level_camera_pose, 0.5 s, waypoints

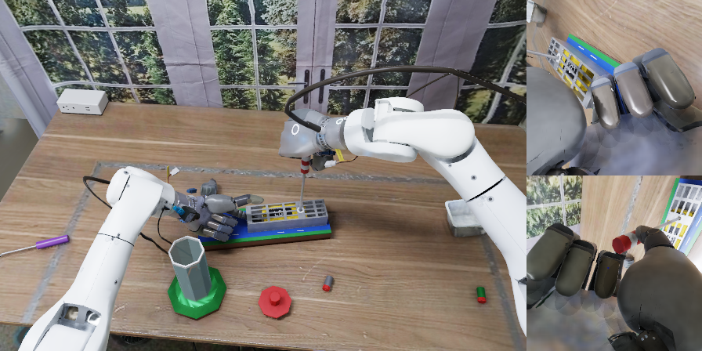R 91 636 580, 28 84 46, 77 10 -63, 12, tips -52 -152 228, -54 -177 230, -27 -144 133, -6 -146 124, 10 -148 125. L -15 777 532, 96 8 -27, -4 99 14, 92, tips -79 112 222, -81 224 221, -29 150 123, -9 152 120, 9 156 115. Camera 878, 0 76 65, 100 0 0
R523659395528584546577510437012t500500500i500500500m500500500r500500500l500500500 L496694383596508473496599514092t500500500i500500500m500500500r500500500l500500500

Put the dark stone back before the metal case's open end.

R523668395528584546577509437000t499501500i500501500 L479689382596508473495599514094t500501500i500499500
